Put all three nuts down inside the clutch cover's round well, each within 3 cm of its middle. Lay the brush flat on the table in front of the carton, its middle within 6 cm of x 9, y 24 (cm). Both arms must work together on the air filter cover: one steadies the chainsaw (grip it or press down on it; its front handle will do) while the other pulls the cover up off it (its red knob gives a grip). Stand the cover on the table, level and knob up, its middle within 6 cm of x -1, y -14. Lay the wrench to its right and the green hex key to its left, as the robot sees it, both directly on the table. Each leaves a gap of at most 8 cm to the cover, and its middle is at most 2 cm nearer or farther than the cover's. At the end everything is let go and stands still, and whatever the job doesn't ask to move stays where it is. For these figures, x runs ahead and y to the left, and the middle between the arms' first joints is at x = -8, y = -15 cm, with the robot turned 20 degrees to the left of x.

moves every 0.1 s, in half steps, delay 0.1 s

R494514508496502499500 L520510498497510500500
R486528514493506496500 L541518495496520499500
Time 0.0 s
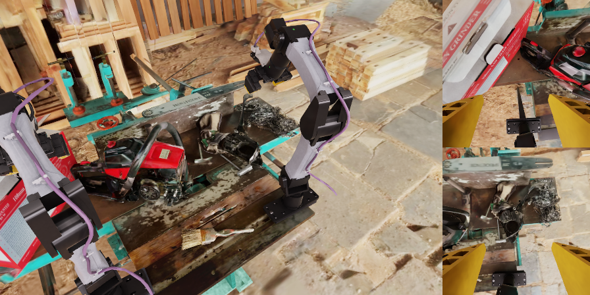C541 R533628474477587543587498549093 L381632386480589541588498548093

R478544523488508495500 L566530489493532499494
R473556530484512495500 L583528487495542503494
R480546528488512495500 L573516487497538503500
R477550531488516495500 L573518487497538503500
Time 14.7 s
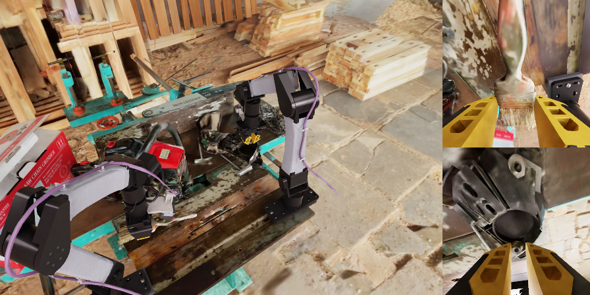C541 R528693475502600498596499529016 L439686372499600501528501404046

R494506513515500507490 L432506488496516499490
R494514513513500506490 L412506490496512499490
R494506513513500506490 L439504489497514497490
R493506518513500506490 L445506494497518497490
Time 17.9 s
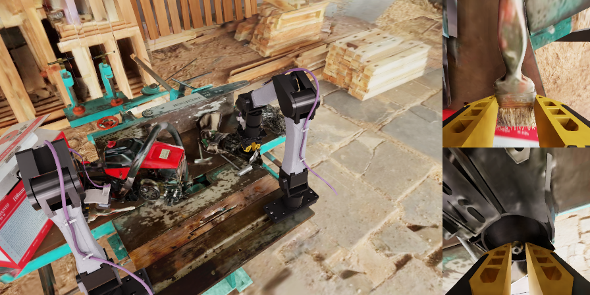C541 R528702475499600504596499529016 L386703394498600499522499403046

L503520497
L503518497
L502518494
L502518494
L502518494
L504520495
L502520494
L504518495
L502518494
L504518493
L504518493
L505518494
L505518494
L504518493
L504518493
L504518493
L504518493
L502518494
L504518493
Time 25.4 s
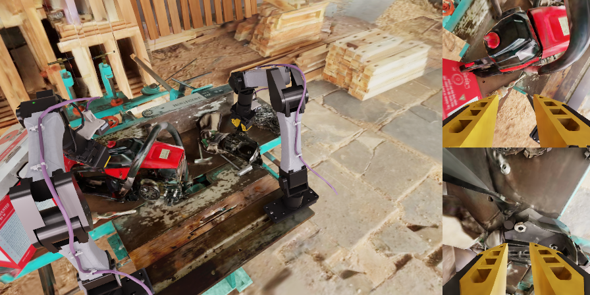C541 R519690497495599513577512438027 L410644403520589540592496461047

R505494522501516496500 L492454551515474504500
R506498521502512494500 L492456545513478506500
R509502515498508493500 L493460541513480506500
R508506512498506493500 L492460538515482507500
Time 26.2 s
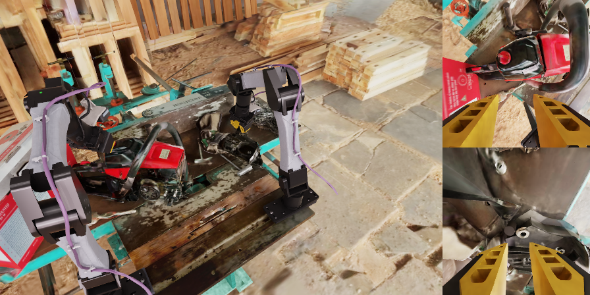C541 R518694499497599510574509433027 L411640411516588544597495475047

R508496512499504492500 L492464529514490509500
R508492512501504493500 L491466524514492509500
R510488510501504493500 L494468521514492509500
R509490508501504493500 L495470519514494509500
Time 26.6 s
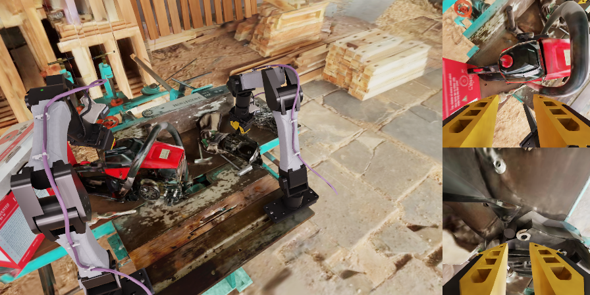C541 R518695499497600509574508433027 L411639413515588545597494477047

R509490508501504493500 L495470519514494509500
R509490508501504493500 L493470518514494509500
R509490508501504493500 L493470518514494509500
R509490508499504494500 L493470518514494509500
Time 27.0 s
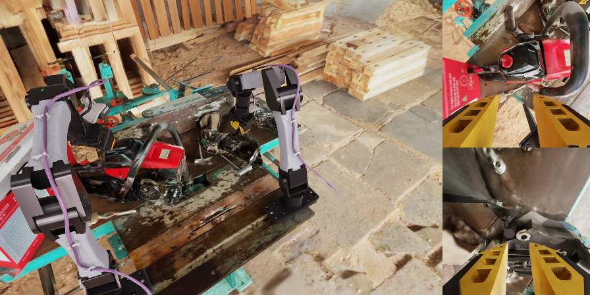C541 R518695500498600509573508432027 L411639413515588545597494478047

R509492505 L493470518514496509500
R507496501 L493470518514496509500
R508500499 L493470518514496509500
R508500499 L493470518514496509500
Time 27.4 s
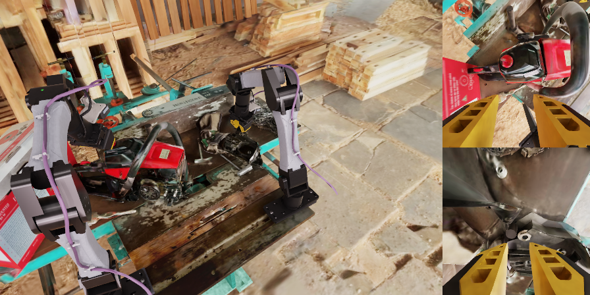C541 R519694500499600510573507432027 L411639413515588545597494478047

R507498501 L493470518514496509500
R507498501 L495472516512496507500
R507498501 L495478512511496506500
R507498501 L498486506506496502500
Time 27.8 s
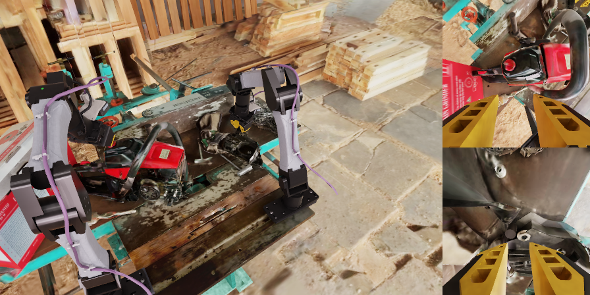C541 R519694500499600509573507432027 L410638414513587547598497478047

R507498501 L499490502
R507498501 L500490500
R504498501 L500490500
L500490500
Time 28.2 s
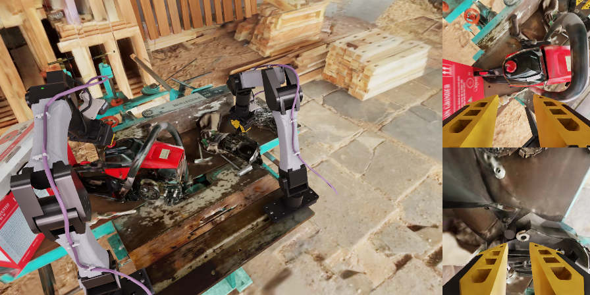C541 R519694500500600509573507432027 L410637415512587549598498479047

L500492500
L500492500
L500492500
L500492500
L500492500
L500492500
L501494498
L501494498
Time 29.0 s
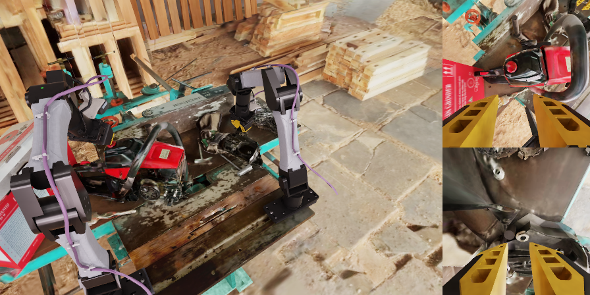C541 R519694500500600509572506431027 L410636415511586549598498480047

L501496498
L501496498
R501506498 L501496498
R504510498498500499500 L501496498
R505514497 L501496498
R504518495497498497500 L501496498
R505522494494498498500 L500496497
R505522494 L500496497
R505522494494498498500 L500496497
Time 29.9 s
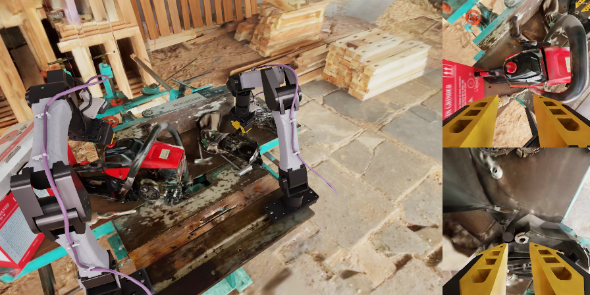C541 R520696500501600507572504431027 L410636415511586549598499480047

R505520494 L500496497
R504518495496498499500 L500496497
R505518494496498499500 L500496497
R505520494494498498500
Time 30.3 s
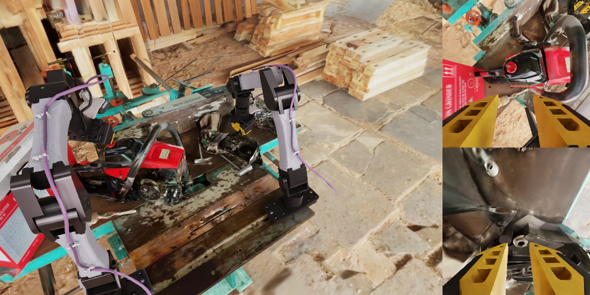C541 R520698500502600505572502431027 L410636415511586550598499480047

R505520494
R504520493
R504518493496498499500
R504520493
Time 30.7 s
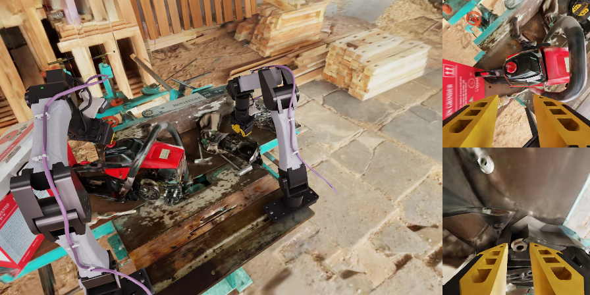C541 R520700499503600503572500431027 L410636415511586550598499480047

R505524491494498498500
R505528491493498496500
R500500500500500500500
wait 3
R500500500500500500473
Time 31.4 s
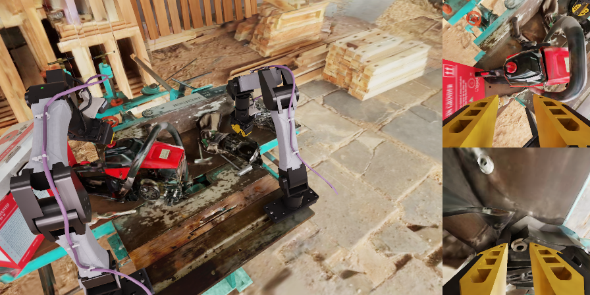C541 R520700499503600503572500431027 L410636415511586550598499480047

R500502500500500500473
R499502502502500501485
R499502502502500501485
R499502502502500501485
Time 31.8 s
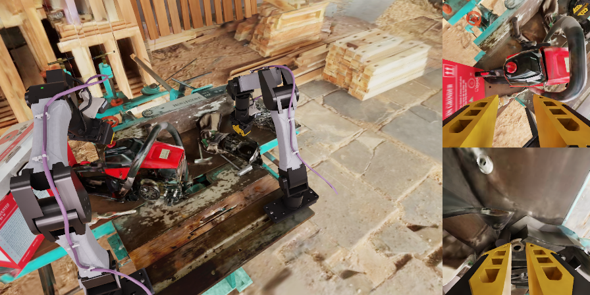C541 R520700499503600503572499431016 L410636415511586550598499480047

R499476494
R500450490
R513428459
R523408431
R529428410
R533464403
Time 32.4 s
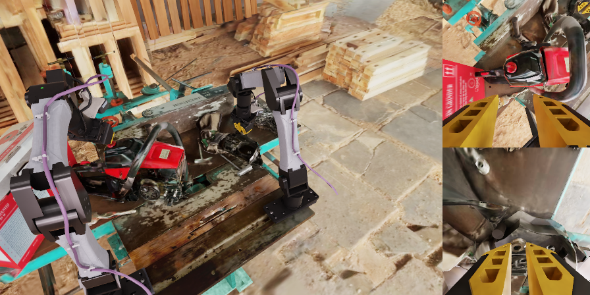C541 R522693495503600504572500431016 L410636415511586550598499480047

R526498423
R512524453
R501530480
R496528492507498504490
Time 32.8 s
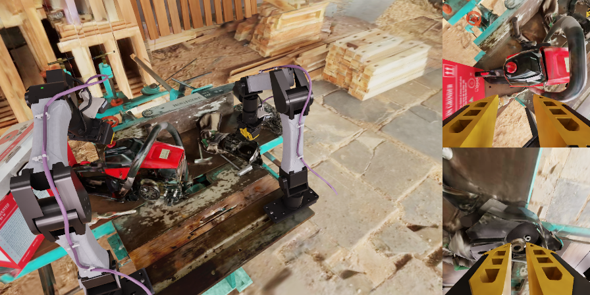C541 R527693483505600499571496430016 L410636415511586550598499480047

R493520499509498505490
R490516502509498505490
R492516501509498505490
R493518496507498504490
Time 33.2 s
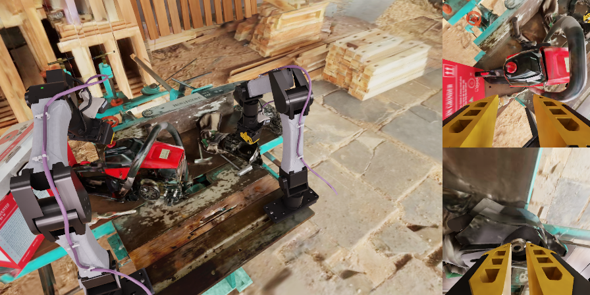C541 R528697482505600501571497430016 L410636415511586550598499480047

R493520496506498502490
R491518498506498502490
R491520498
R494520495
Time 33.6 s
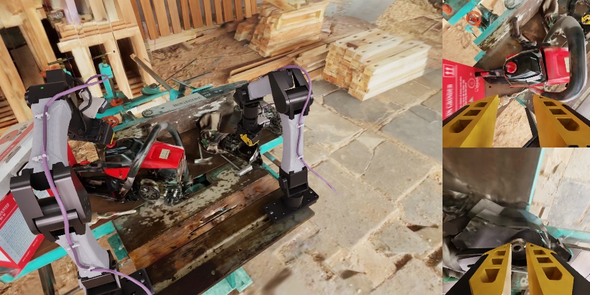C541 R528699483504600502571499430016 L410636415511586550598499480047

R495516493
R494512495
R495510493
R495510493
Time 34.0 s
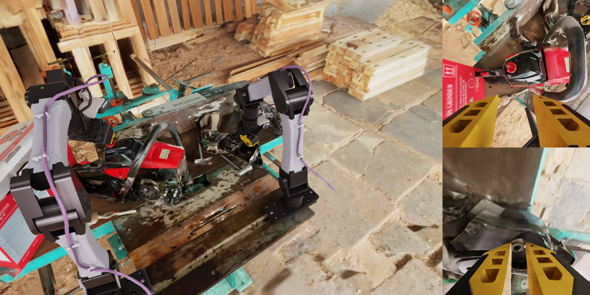C541 R528700483503600503571500430016 L410636415511586550598499480047

R495510491
R495510491
R495510491
R495510491
R495510491
R495508493
hold
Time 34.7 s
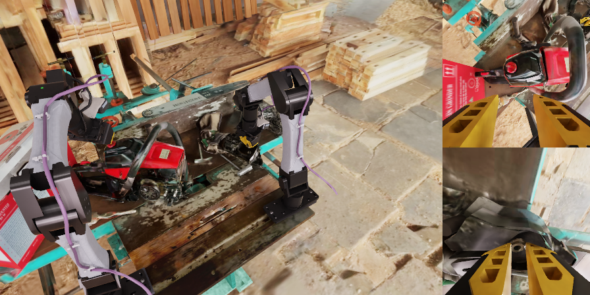C541 R527701482504600503572499430016 L410636415511586550598499480047

hold
hold
hold
hold
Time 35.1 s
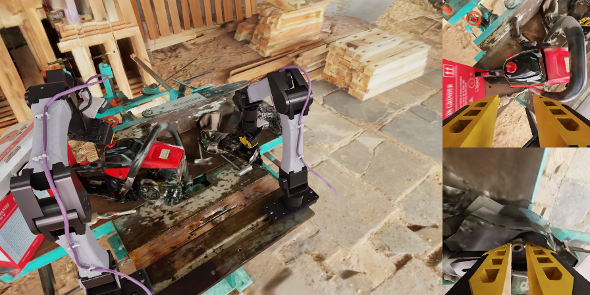C541 R527702482503600503572500430016 L410636415511586550598499480047

R500498500500500500514
R500498500500500500508
R500498500500500500506
hold
